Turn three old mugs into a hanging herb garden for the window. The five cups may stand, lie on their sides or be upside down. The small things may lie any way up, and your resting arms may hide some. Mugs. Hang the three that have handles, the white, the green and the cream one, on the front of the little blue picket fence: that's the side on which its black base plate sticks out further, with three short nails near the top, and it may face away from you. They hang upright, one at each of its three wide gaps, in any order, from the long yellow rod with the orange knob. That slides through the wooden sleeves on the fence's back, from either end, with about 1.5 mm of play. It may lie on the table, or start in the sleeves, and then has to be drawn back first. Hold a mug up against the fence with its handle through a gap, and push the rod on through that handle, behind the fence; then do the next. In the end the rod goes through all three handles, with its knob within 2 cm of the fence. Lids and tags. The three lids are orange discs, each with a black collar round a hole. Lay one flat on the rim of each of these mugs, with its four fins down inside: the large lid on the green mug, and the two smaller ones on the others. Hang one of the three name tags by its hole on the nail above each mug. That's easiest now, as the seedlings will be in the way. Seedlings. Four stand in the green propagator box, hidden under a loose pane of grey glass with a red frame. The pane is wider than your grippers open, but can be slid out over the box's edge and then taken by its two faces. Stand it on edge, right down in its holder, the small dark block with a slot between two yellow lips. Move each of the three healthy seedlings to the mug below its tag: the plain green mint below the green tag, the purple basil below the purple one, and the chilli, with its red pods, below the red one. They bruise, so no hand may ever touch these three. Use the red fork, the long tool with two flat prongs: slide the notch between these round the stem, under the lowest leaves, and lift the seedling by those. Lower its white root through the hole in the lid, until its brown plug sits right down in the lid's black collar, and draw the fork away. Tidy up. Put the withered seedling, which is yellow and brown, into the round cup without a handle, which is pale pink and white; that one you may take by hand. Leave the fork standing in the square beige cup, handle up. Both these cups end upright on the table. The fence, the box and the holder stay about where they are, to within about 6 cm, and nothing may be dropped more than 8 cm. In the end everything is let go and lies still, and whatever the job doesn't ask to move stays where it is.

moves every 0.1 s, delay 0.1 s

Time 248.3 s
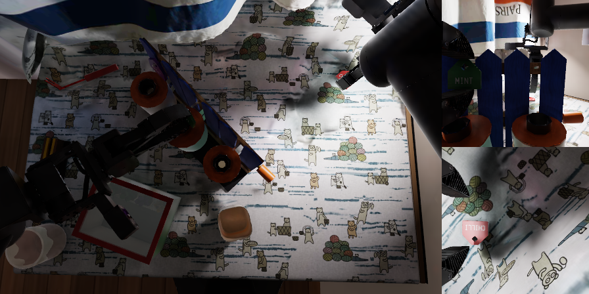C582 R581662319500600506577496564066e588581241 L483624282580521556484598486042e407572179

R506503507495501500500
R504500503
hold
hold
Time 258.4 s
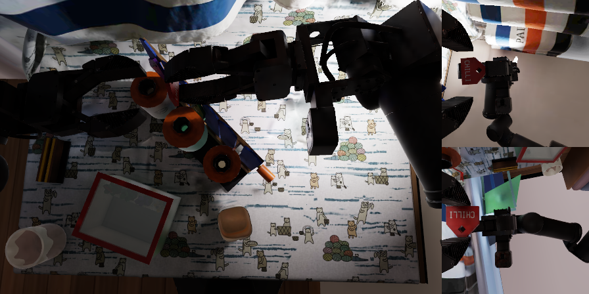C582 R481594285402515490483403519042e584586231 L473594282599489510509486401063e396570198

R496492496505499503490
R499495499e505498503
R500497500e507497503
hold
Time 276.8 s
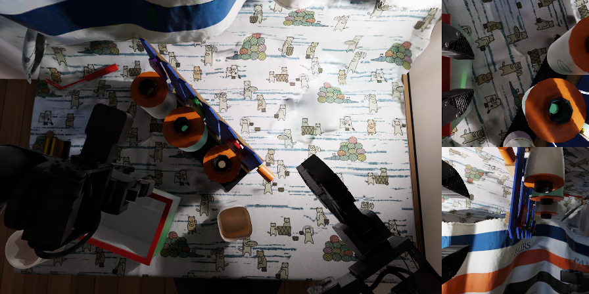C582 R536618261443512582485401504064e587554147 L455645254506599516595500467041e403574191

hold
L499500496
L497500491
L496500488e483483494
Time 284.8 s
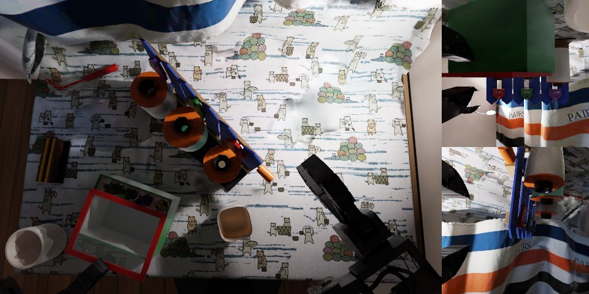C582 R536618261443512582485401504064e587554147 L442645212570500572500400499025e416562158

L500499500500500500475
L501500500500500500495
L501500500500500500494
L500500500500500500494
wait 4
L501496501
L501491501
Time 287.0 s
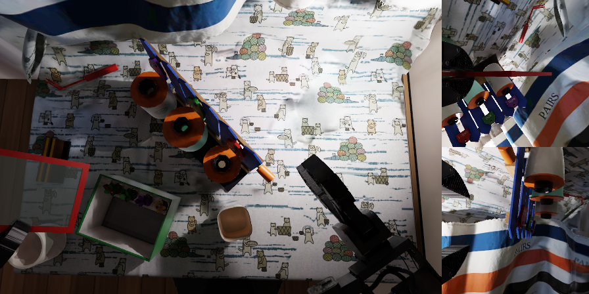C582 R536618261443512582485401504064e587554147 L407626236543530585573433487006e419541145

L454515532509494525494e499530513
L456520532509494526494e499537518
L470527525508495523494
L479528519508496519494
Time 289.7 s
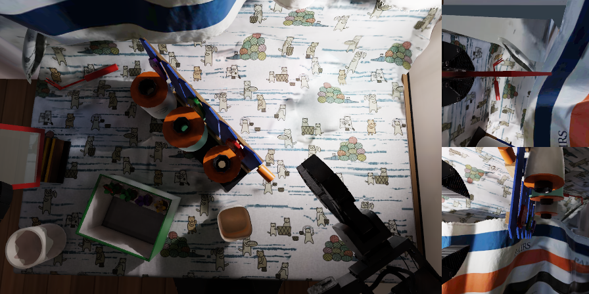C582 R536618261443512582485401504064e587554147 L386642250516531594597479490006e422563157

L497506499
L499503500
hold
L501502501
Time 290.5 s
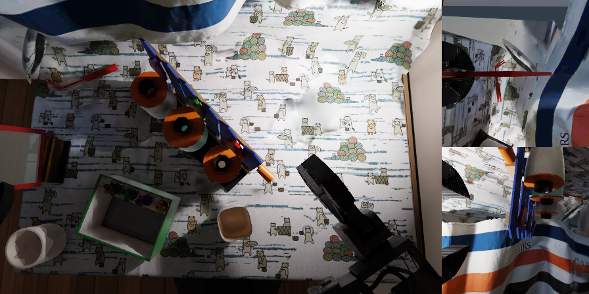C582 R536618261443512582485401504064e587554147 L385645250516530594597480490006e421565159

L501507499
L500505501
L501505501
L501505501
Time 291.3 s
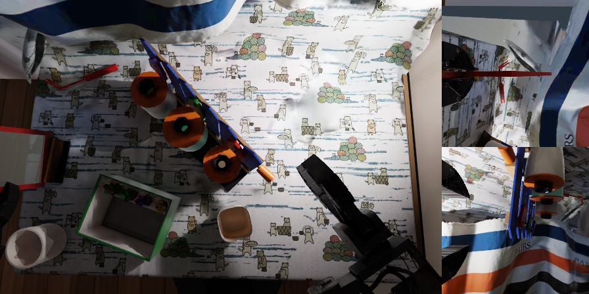C582 R536618261443512582485401504064e587554147 L385648250516530594597480490006e420567161

Le496499501
Le496499501
hold
hold
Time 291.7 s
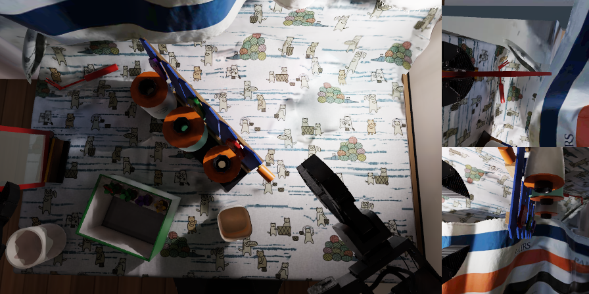C582 R536618261443512582485401504064e587554147 L385649250516530594597479490006e419567162

L499500499
L498502499
L497503500
L497504501
L497504501
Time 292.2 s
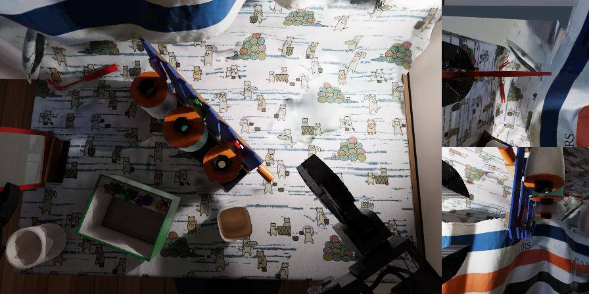C582 R536618261443512582485401504064e587554147 L384649250517530594597480489006e419567162

L497503500
L503503499500500506494
L508503498500500512494
L511503497501499513494
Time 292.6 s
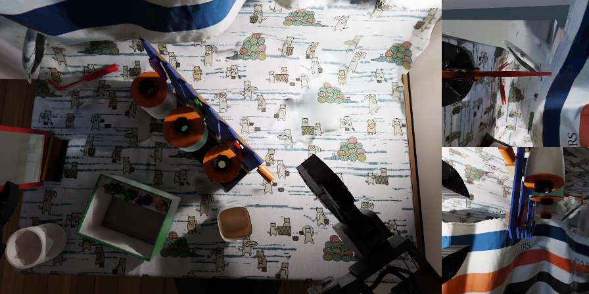C582 R536618261443512582485401504064e587554147 L384649250515531594598486489006e419568163

L512502498502500513494
L508503499501500508494e501502501
L504505500e496501504
L502506500
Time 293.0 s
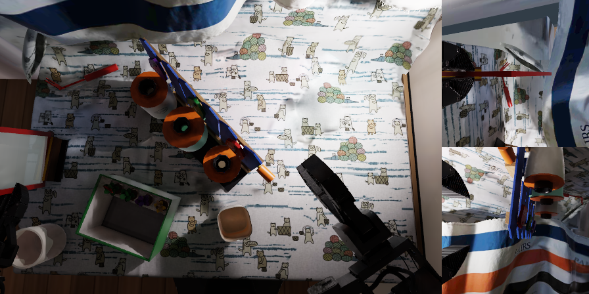C582 R536618261443512582485401504064e587554147 L388651249510531595599501489006e422569162

L502507500
L501505502
L501506502
L502506501
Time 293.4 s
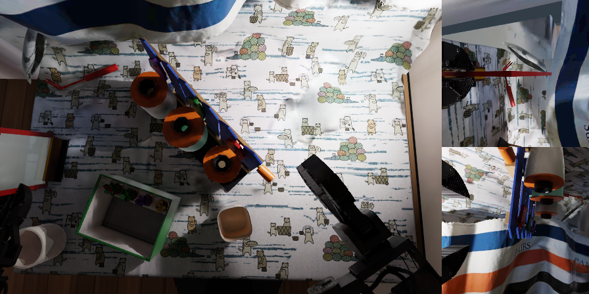C582 R536618261443512582485401504064e587554147 L388653250510531595599501489006e422571164

L502508500
L503509499
L503507500496500499494e492493497
L504505500493500499494e487483488
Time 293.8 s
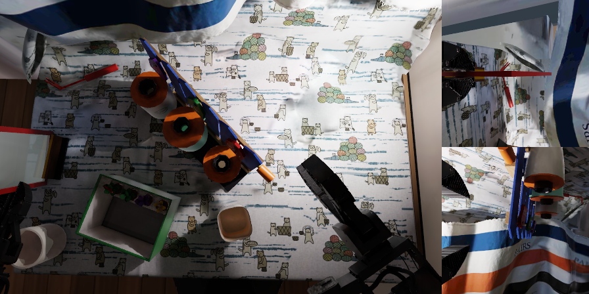C582 R536618261443512582485401504064e587554147 L387653251510530595599502489006e421572165

L505504500492501499494
L505503499492501499494
L505503500493501500494
L505503500493501500494
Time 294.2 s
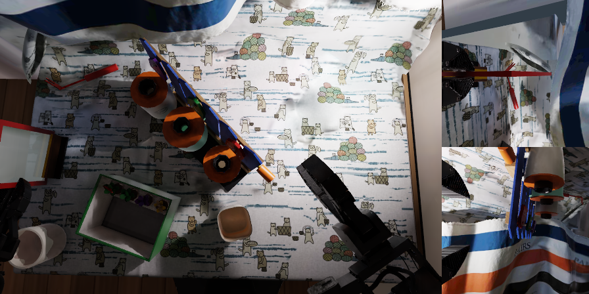C582 R536618261443512582485401504064e587554147 L388653252509539592599501490006e416565161

L504504499495501500494
L504504498
L503505497
L503505497
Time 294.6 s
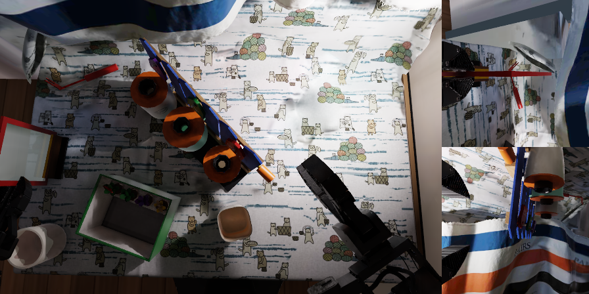C582 R536618261443512582485401504064e587554147 L388653253509541591599501489006e415562159

L503506497
L503506497
L503506497
L503506497
L503506497
L503505497
L503505497
L503505497
L503505497
L503506497
L500500500500500500494
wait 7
L500501500500500500520
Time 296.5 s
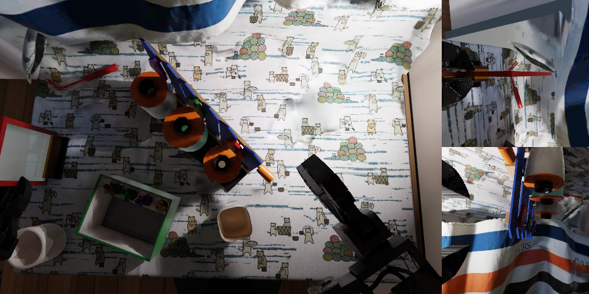C582 R536618261443512582485401504064e587554147 L388653253509541591599501489006e415562159

L500501500500500500520
L500500500500500500517
L500500500500500500507
hold
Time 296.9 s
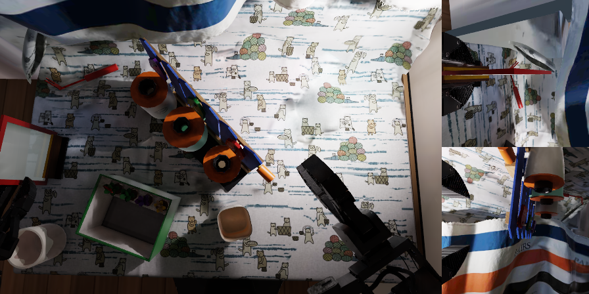C582 R536618261443512582485401504064e587554147 L388653253509541591599501489024e415562159

hold
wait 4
L499491488
L498482477
L495478471
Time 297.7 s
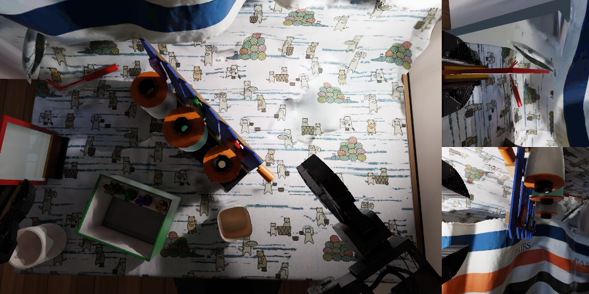C582 R536618261443512582485401504064e587554147 L388650249510541591599501489025e415559157

L496477471
L497486482
L498496494
L499498501
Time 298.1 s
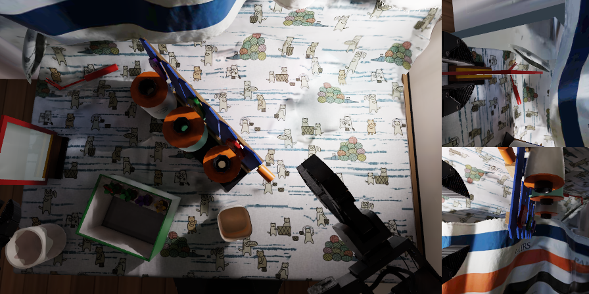C582 R536618261443512582485401504064e587554147 L387644241510542590599501489025e416553152

L499498501
L499498502
L499498501
L499498501
L499499501
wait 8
L507501500499502503500
L515502501498504506500
L526504501497507510500
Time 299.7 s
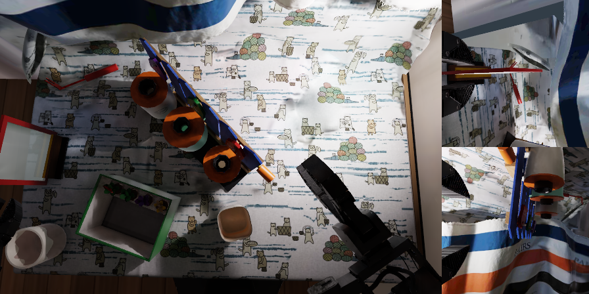C582 R536618261443512582485401504064e587554147 L389644242510543590599504487025e416552152

L533506500496509512500
L537507517496511515500
L538507533496513517500
L536503546496516516520
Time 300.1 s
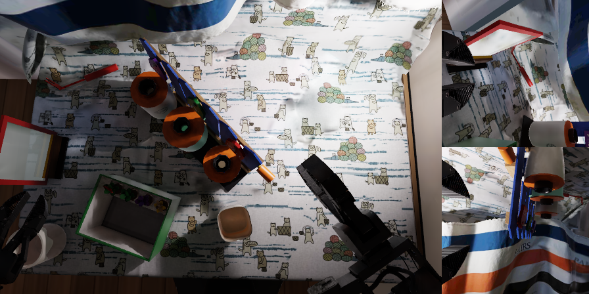C582 R536618261443512582485401504064e587554147 L403648248513551585592526470025e415550151

L532503549495517514520
L525504554494517512515
L520507555492516512505
L517505557490517511500
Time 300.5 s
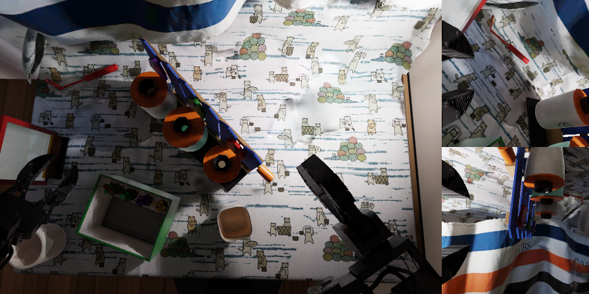C582 R536618261443512582485401504064e587554147 L412652267520564574576538447044e407553160

L516502558488518510500
L512504559487517508500
L512507559487515505500e475524567
L508508559487513504500e482523573
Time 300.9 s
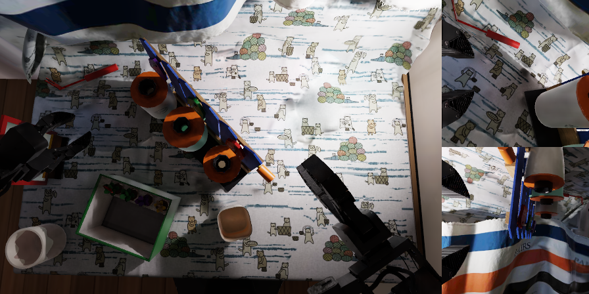C582 R536618261443512582485401504064e587554147 L418656289528580553557531424044e396560182

L504507559487512504500
L502507561486511502500
L502509561485509501500
L500506555486505503500
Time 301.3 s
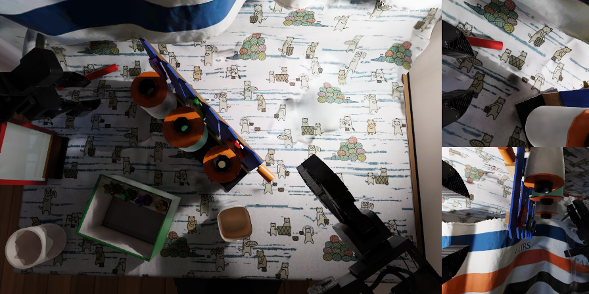C582 R536618261443512582485401504064e587554147 L419661310533590529543513411044e394568212

L501503549487503504500
L501502535490502503500
L500501525494501502500
L499502511497501501500
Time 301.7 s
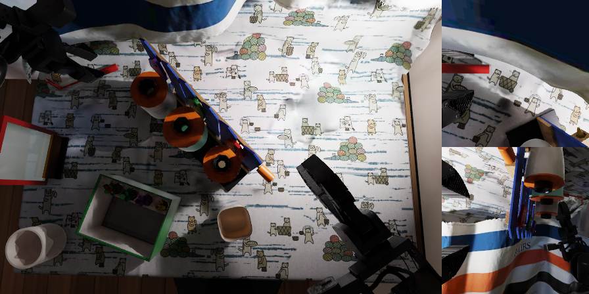C582 R536618261443512582485401504064e587554147 L420662325530594514540501408044e401571234

L499501504
L498502499
L499501499
L500501499
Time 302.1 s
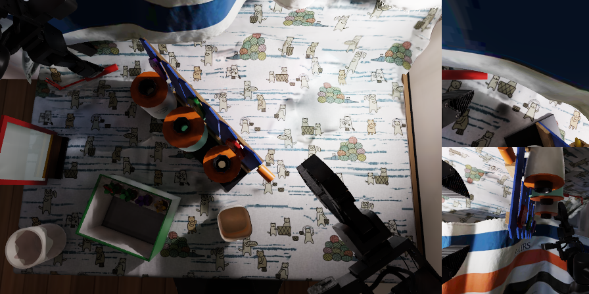C582 R536618261443512582485401504064e587554147 L420662326530594513539500408044e403570238

L499501499
L499502498
L499502498
L499502498
L499502498
L499502498
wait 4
L501506501500500500496
L502512501
L504514502
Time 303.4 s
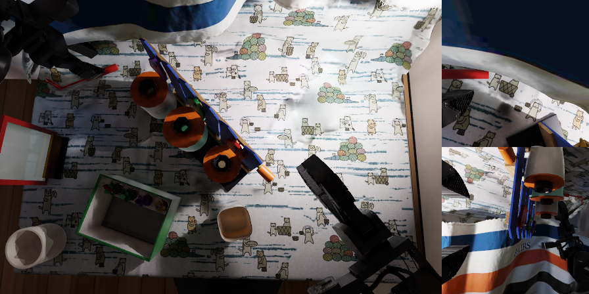C582 R536618261443512582485401504064e587554147 L420665325530594513539500408042e404571238

L504514502
L504512503
L503510502
L502508503
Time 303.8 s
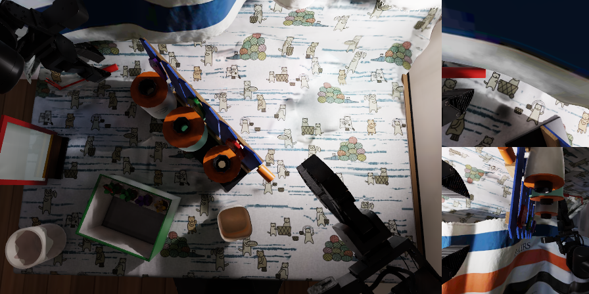C582 R536618261443512582485401504064e587554147 L421670326530594513539500408041e407572240

L501504502
L502503502
L502505503
L503507502
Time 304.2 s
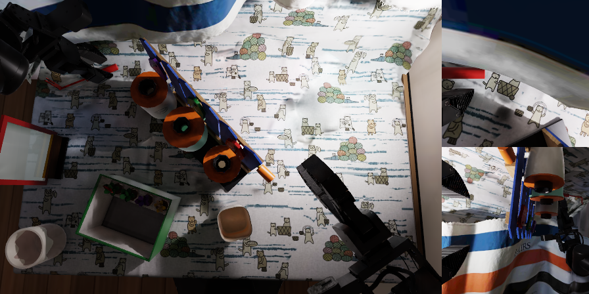C582 R536618261443512582485401504064e587554147 L422673326530594513539500408041e408573241

L502506502
L501503502
L501501502
L501499502
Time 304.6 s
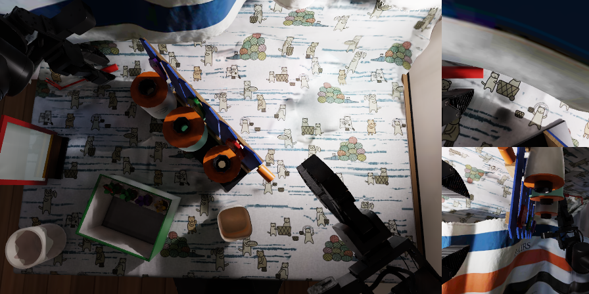C582 R536618261443512582485401504064e587554147 L422674326530595513539500408041e409573242

L501499502500501500460
L501499502500501500460
L501499502500500500470
L502499501500500500484
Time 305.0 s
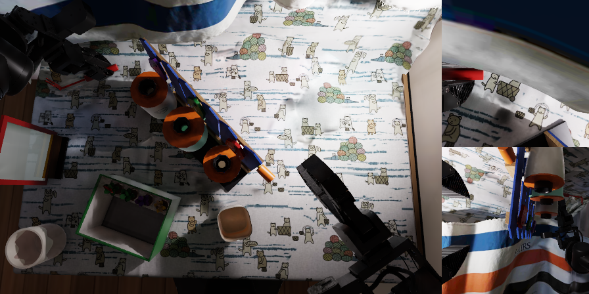C582 R536618261443512582485401504064e587554147 L422674326530595512539500408017e410573243

L502499501500500500484
L502499501500500500484
L502499501
L502499501
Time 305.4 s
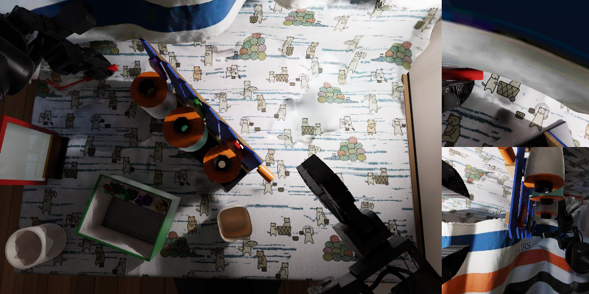C582 R536618261443512582485401504064e587554147 L422674326530595512539500408017e410573243

L502499501
L502499501
L502499501
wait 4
L500495500
L500490500
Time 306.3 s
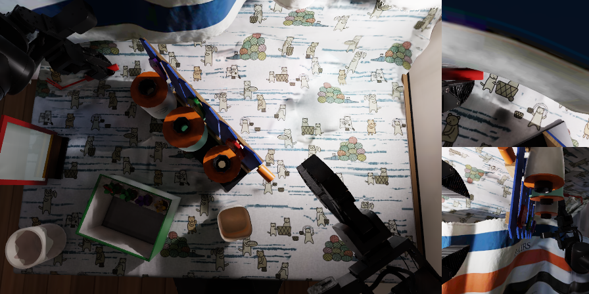C582 R536618261443512582485401504064e587554147 L423674326530595512539500408017e409573242

L499485499500501500490
L499481498
L496483476494510498490
L492486454489520497490
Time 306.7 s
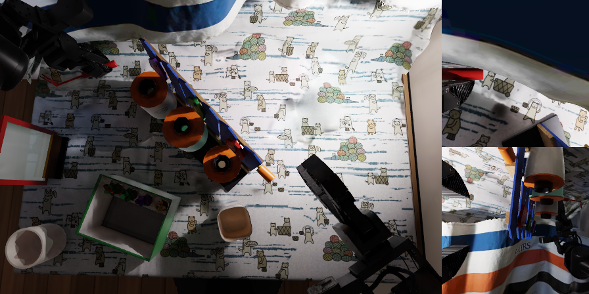C582 R536618261443512582485401504064e587554147 L424667323532594507532496405017e405571240

L487493447486524499490
L490498448485524500490
L489500451485524501490
L487501452485524502490
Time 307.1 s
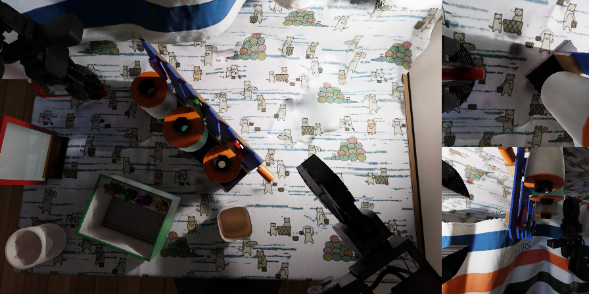C582 R536618261443512582485401504064e587554147 L420665303531593479501477403017e401568239

L487503449486524502490
L487506446487523501490
L490510463492515501490
L493514481496506501490
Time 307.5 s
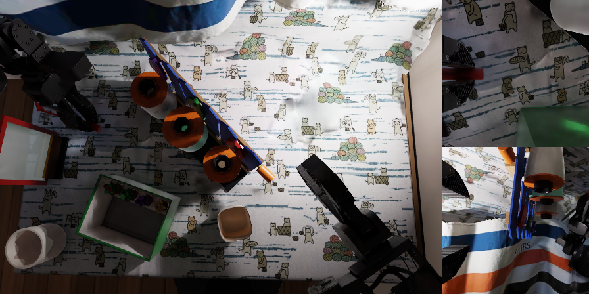C582 R536618261443512582485401504064e587554147 L416667282517586452469459414017e401567240

L498516493
L499518498
L499511500
L499503500
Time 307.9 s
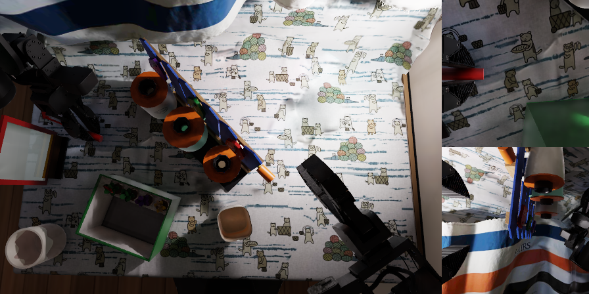C582 R536618261443512582485401504064e587554147 L415672280516586451468457415017e404569242

L499500501500500500514
L499500501500500500509
L499501500500500500507
hold
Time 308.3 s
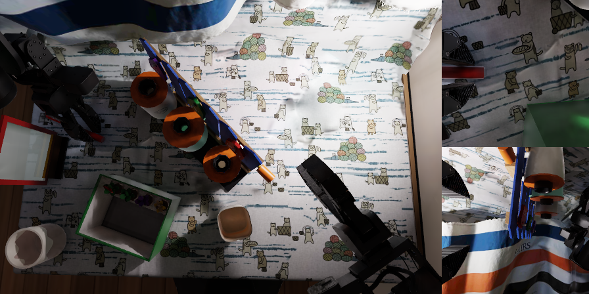C582 R536618261443512582485401504064e587554147 L415672280516586451468457416024e404569243

hold
hold
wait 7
L500499500500500500517
L500499501500500500517
